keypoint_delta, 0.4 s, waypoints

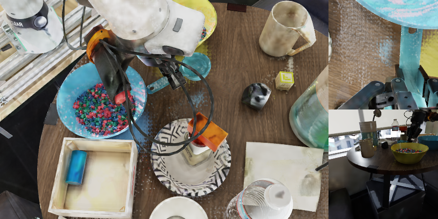R 19 511 334, 26 96 13, -42 -1 91, 21. Camera 567, 0 89 45, 100 0 0

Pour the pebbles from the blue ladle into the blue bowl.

R497526508496498520513499481
